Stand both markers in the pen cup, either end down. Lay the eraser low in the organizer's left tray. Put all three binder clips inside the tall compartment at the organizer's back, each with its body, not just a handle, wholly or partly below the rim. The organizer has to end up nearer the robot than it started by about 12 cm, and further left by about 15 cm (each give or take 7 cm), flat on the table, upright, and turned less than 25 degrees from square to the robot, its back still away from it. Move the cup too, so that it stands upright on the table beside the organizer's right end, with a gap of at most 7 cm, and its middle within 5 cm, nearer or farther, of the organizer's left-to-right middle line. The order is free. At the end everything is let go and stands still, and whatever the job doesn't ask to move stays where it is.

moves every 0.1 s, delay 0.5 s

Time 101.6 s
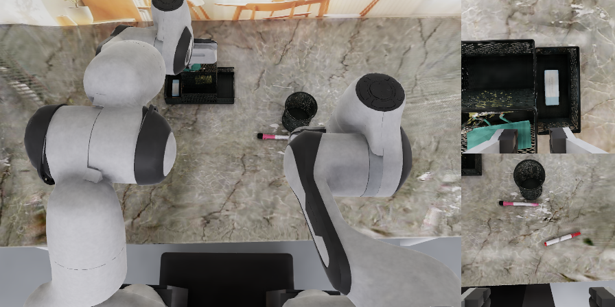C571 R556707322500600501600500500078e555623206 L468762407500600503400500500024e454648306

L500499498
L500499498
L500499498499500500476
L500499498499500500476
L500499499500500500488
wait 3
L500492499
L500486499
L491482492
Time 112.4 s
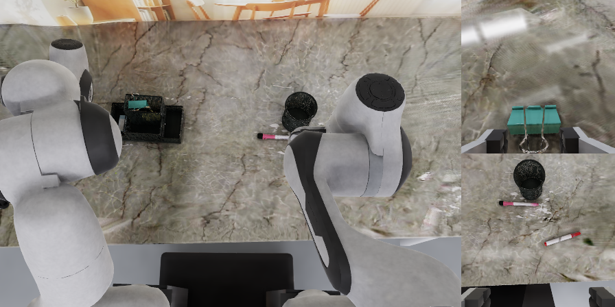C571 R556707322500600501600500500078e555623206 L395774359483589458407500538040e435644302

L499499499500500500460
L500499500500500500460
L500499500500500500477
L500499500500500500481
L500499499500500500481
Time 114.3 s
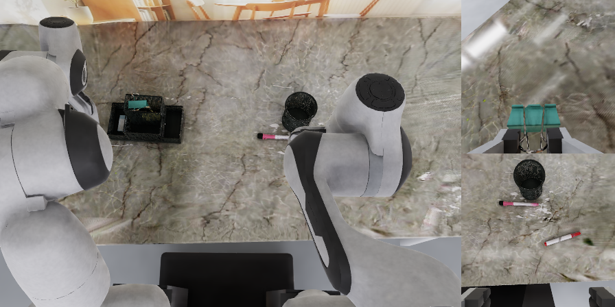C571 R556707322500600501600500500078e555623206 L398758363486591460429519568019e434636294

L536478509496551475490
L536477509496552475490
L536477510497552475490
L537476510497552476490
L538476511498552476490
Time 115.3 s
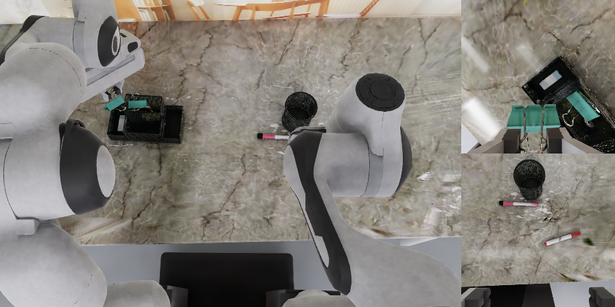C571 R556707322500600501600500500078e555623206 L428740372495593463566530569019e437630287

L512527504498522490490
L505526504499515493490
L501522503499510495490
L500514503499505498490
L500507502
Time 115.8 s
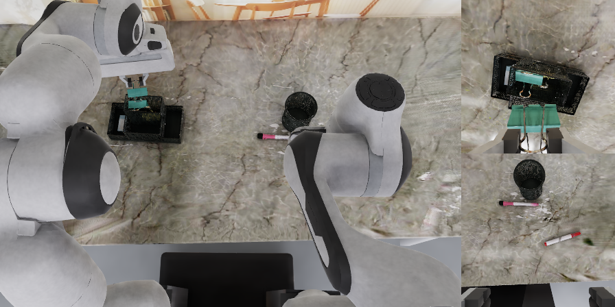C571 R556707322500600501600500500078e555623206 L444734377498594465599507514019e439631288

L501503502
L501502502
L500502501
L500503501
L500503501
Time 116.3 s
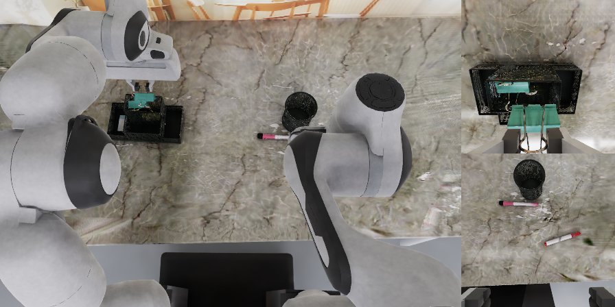C571 R556707322500600501600500500078e555623206 L447741377500593464600499497019e438633291

L500502501
hold
hold
hold
hold
hold
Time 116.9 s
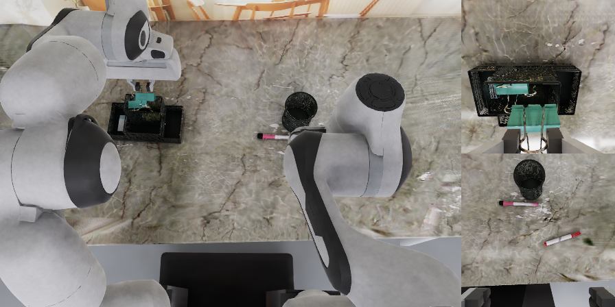C571 R556707322500600501600500500078e555623206 L447742378500593464600499497019e438634292

hold
hold
hold
L501506499500501500490
L502511500
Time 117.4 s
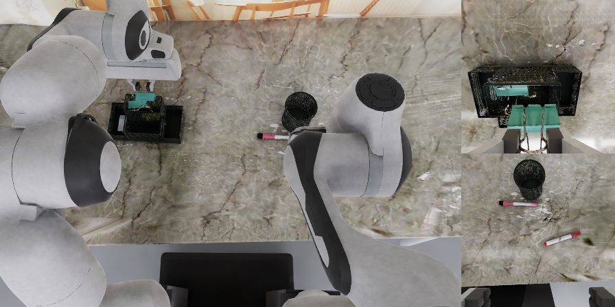C571 R556707322500600501600500500078e555623206 L447742378500593464600499496019e438634292

L503518500
L503523501
L503523501
L503521502
L503515502
L502510502
L501505502
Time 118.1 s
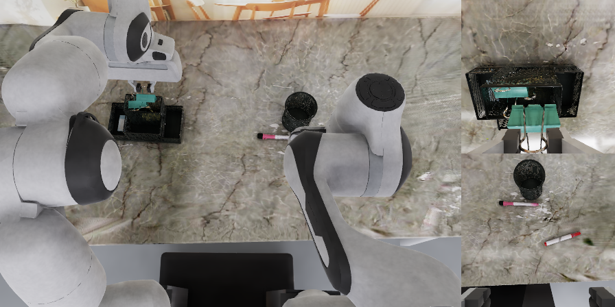C571 R556707322500600501600500500078e555623206 L447745378499593463600499495019e438635293

L500502502
L500501502
L499501502
hold
hold
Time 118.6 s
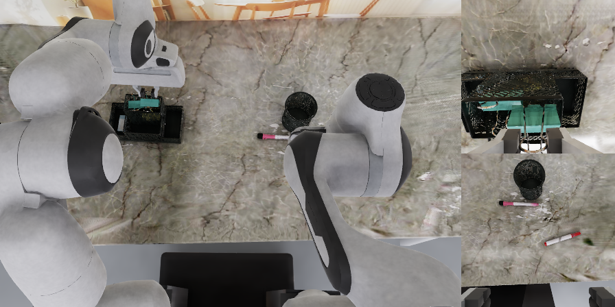C571 R556707322500600501600500500078e555623206 L448751378499593463600498494019e438637296

hold
hold
hold
hold
hold
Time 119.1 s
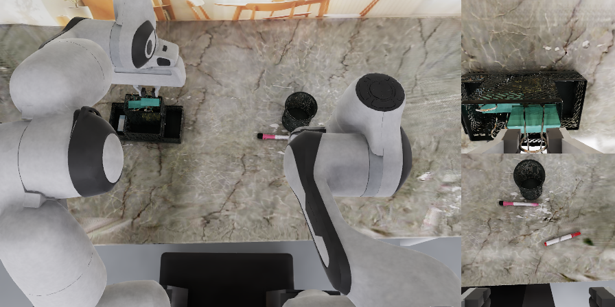C571 R556707322500600501600500500078e555623206 L449751379499593464600499495019e438638296

hold
L501500499500501500514
L501500499500501500514
L500500499500501500514
hold
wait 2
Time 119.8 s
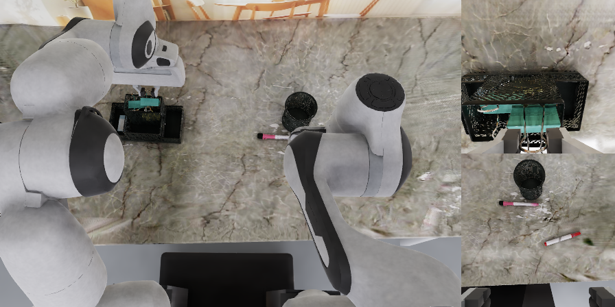C571 R556707322500600501600500500078e555623206 L448751379499593464600499495019e438638297

hold
R500504505500500500460 L500494499
R501508510500500500460 L500488499
R502519525500500500470 L500477493
R502530539500500500492 L500466488501500500500
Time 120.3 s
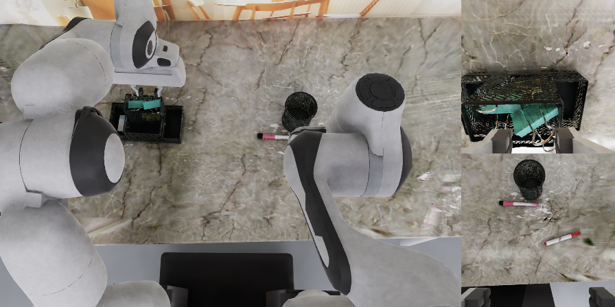C571 R556707322500600501600500500078e555623206 L448751379499593464600499495032e438638297

R504544557499501500509 L500458469503500500500
R505554571 L501455451505500499500
R507560581 L501451430509499498500
R508564586497501500500 L501448416513499498500
R509563584497501500500 L500447408516498498540
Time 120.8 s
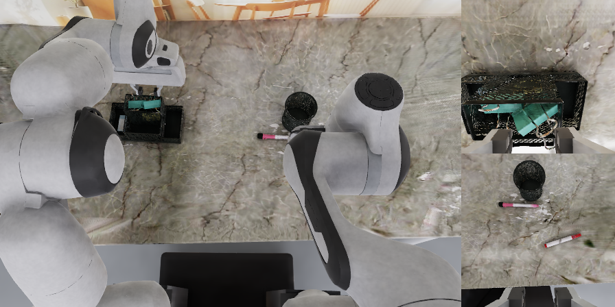C571 R556708323500600501600500500023e555622207 L448751379498593464600500494032e438637296

R509560581 L500447404518498499540
R508553572 L500451409518498499532
R507547564 L500456414517499500510
R507538554 L499463425515499499500
R507531546 L499468434513499499500
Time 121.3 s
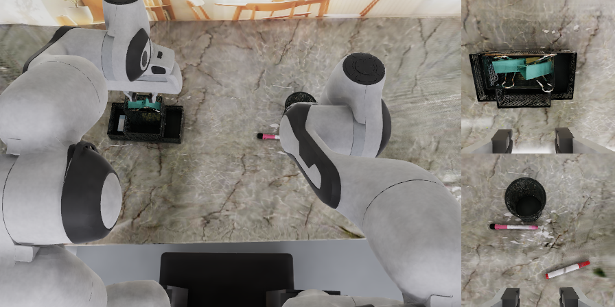C571 R557726345500600502600500499031e555617240 L448736365498596473600500494039e442625276

R506523535 L500475446510499498500
R506517527 L502479455508499498500
R505511518 L503485465505500498500
R505507513 L504490473503500498500
R505505509 L504494481
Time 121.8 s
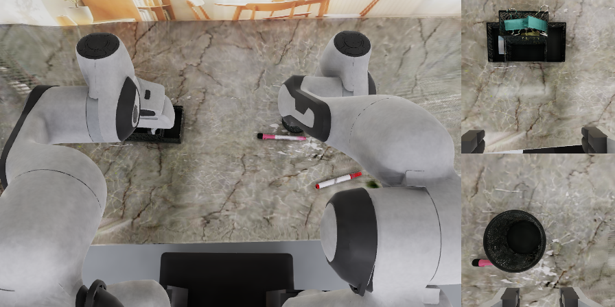C571 R559743366499600499600501498031e557622270 L447719339498599490600501496075e451617236

R505504508 L504497487500500497500
R505504507 L504499490499500496500
R505504506 L505499492499500496500
R504504506 L505499493499500496500
R503504504 L505499493499500497500
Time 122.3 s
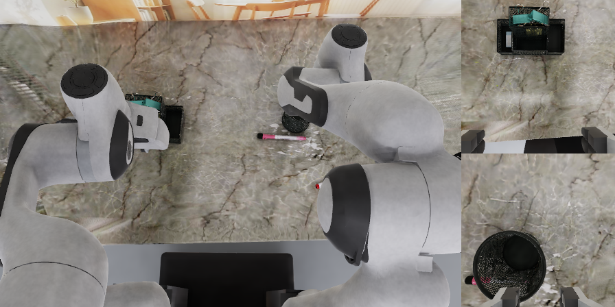C571 R559747372499600499600501497031e557626278 L446713327497600499600503497075e455621215

R501502503 L504499494
L502499495
L501499497
hold
hold
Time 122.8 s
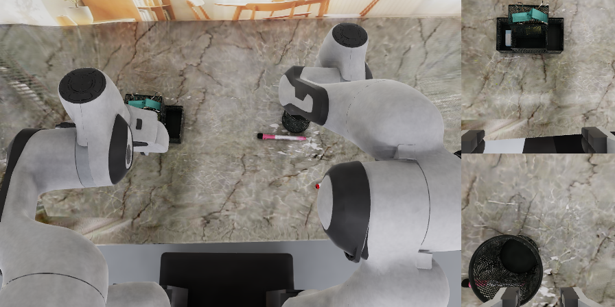C571 R561748373500600500600500498031e557627279 L446712325498600499600502497075e455622212

hold
R499499498
R499499498
R499499498
R499499498
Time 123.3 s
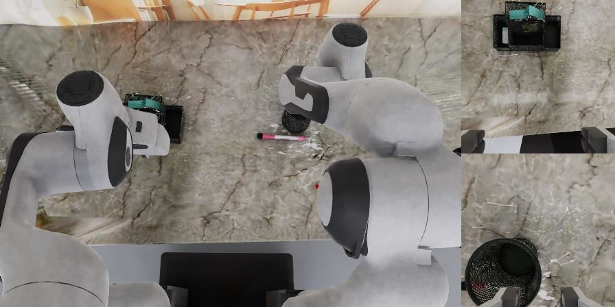C571 R561748374500600500600500499031e557627280 L447712324500600498600500497075e455623210

R499499498
R499499498
R499499498
R499499498
R499499498
R499499498
R499499498
R499499498
hold
R499505498
R499511498
R499522499
R499532501
R500536503
R500537504
R500530505
R500523506
R500515507
R500510507
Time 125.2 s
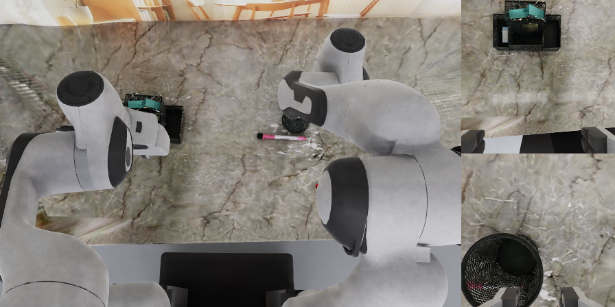C571 R560752373500600500600500499031e557628281 L447712324500600498600500497075e455623211

R500507507
R501506507
R501506507
R501506507
R501506507
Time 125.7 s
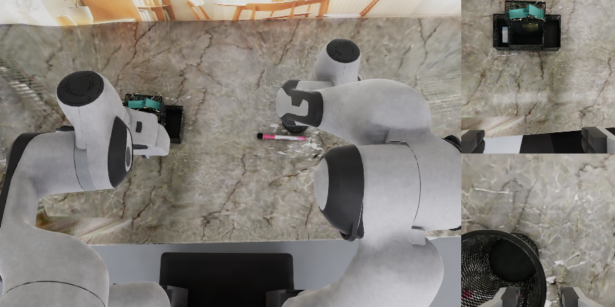C571 R560760372500600499600500499031e558631285 L447712324500600498600500497075e455623211

R501506506
R501504505
R501502503
hold
hold
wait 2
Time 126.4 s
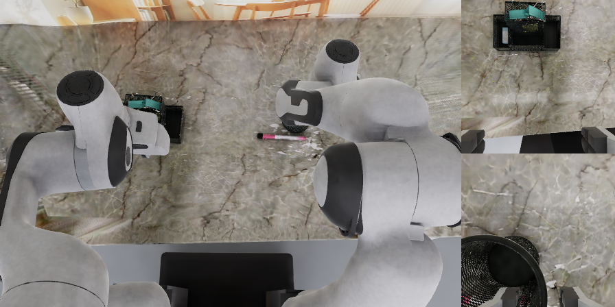C571 R560761373500600500600500499031e558632287 L447712324500600498600500497075e455623211

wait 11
R499499499500501500469
R499499499500501500469
R499499499500500500485
R499499499500500500494
R499499498500500500494
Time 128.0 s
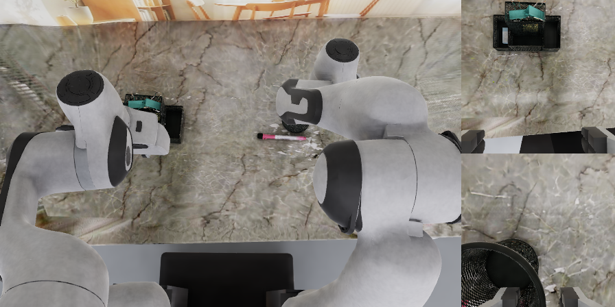C571 R561762374500600500600500499031e558633288 L447712324500600498600500497075e455623211

R499499498500500500494
R499494498
R499488499
R490483498
R481480496
R459481493
R440483490
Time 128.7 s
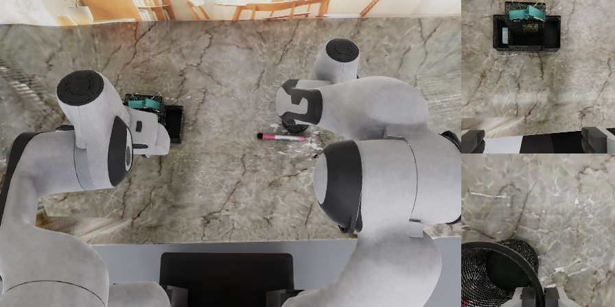C571 R561762374500600500600500498007e558632287 L447712324500600498600500497075e455623211

R423485487
R413487485
R413489485
R416491486
R425493489
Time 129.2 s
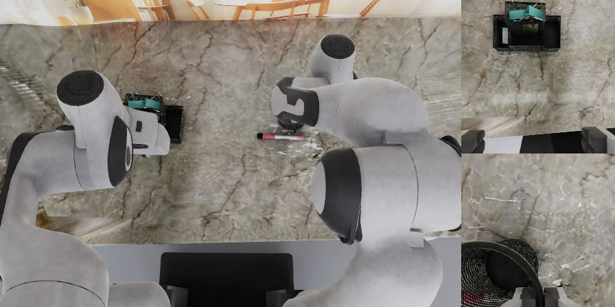C571 R555757374500600501600500498007e556630284 L447712324500600498600500497075e455623211

R432494492
R441495496
R446497499
R455502501
R461507503
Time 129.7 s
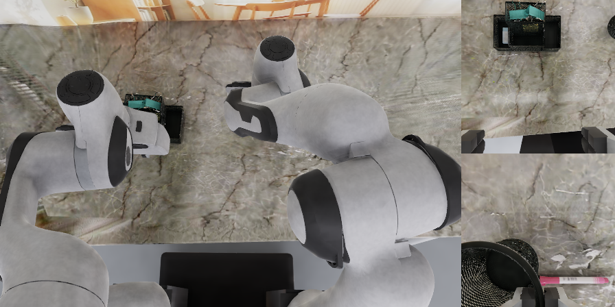C571 R522753369500600501600500499007e547628281 L447712324500600498600500497075e455623211

R474519506
R484529508
R491532509
R493531511
R493526512
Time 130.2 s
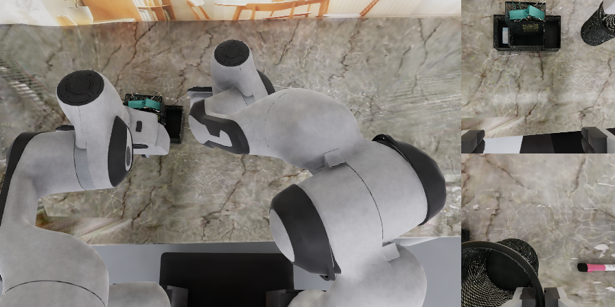C571 R503750365500600502600500498007e542628279 L447712324500600498600500497075e455623211

R493520512
R494516512
R494513512
R494511511
R494509511
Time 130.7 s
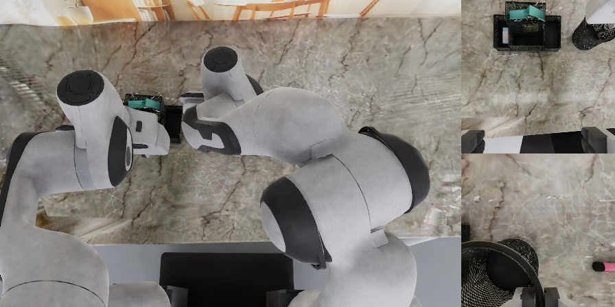C571 R498757364501600499600499498007e539631283 L447712324500600498600500497075e455623211

R495508511
R495508511
R495508511501500501521
R495508509501500501521
R496506507500500501520
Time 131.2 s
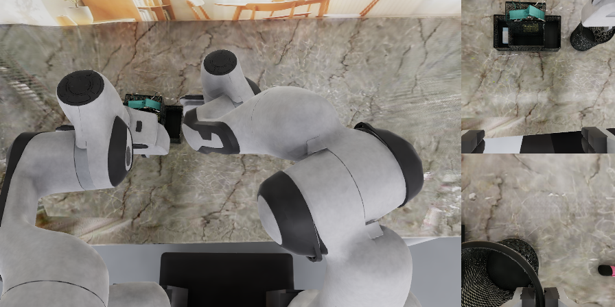C571 R498760364501600499600499498007e538633285 L447712324500600498600500497075e455623211

R498504503
hold
hold
R500498499
R500498498
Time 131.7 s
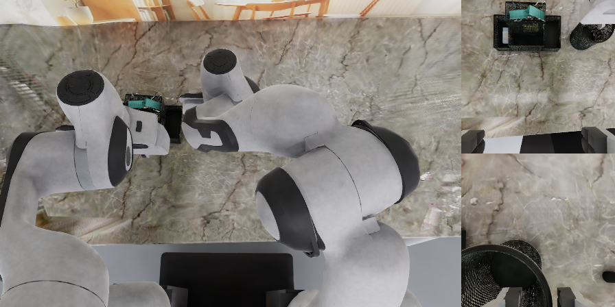C571 R497761366500600500600500498028e538634287 L447712324500600498600500497075e455623211

R501498498
R501498498
R501498498
R501498498
R501498498
R501498498
R501498498
R501498498
R501498498
R501498498
R501499498
R501499498
R501500498
R501500498
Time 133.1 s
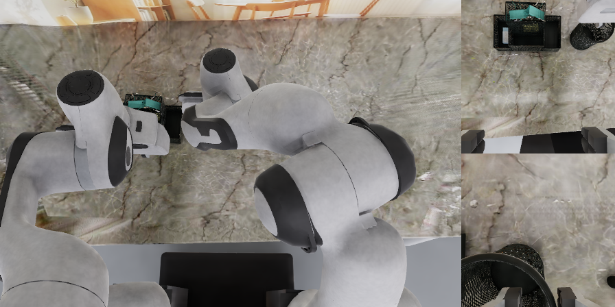C571 R496762367500600500600500498028e537635288 L447712324500600498600500497075e455623211

hold
hold
hold
hold
hold
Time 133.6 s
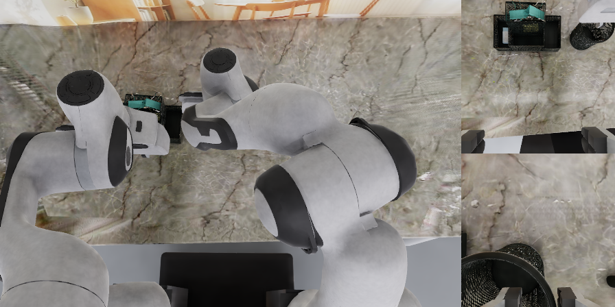C571 R496762367499600500600500498028e537635288 L447712324500600498600500497075e455623211

R500494500
R500488500
R501477500
R502468499
R512472497500495501500
R522479495500491503500
R539491493501479507500
R534498493500481506500
R540502493502474509500
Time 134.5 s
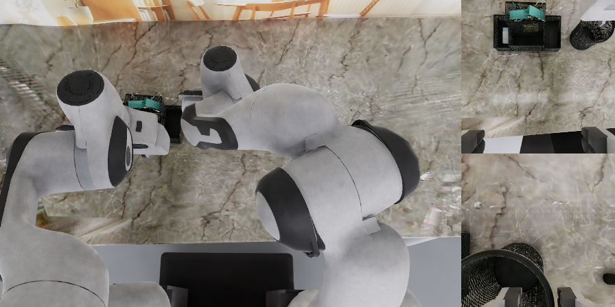C571 R497759367499600500600501498028e538634286 L447712324500600498600500497075e455623211

R528502495503479507500
R528502495505473510500
R526501495506473510500
R530501495507467512500
R530501496508469511500
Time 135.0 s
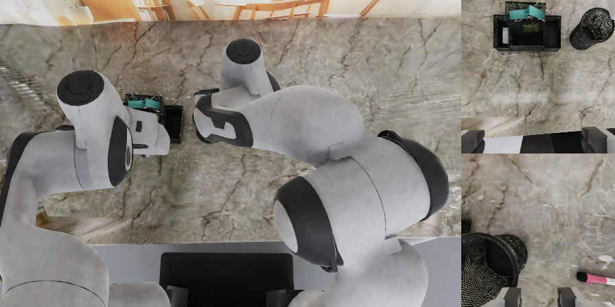C571 R507752366494600499599506515028e544629281 L447712324500600498600500497075e455623211

R533501497510466512500
R529502498511469510500
R531503498513466511500
R528502498512469510500
R531506498514467511500
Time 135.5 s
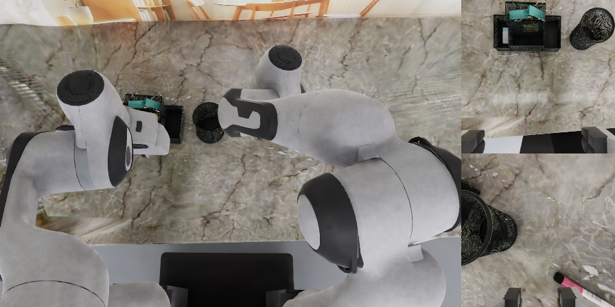C571 R517753364483599499588516545028e550627280 L447712324500600498600500497075e455623211

R524505499512474509500
R528509499513471511500
R518508500510477509500
R519516501510477509500
R520523502511476510500
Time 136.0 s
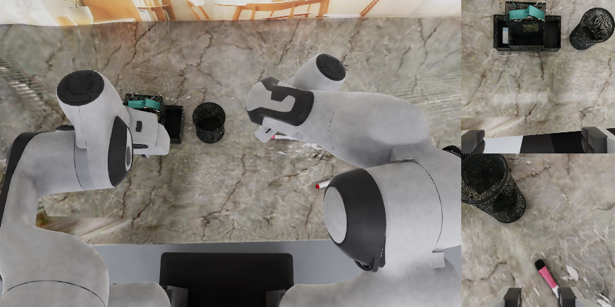C571 R532755361468595500556519581028e559626278 L447712324500600498600500497075e455623211

R515528503510478510500
R511530504508482509500
R503526507506488508500
R497519511505492506500
R494512514504496505500
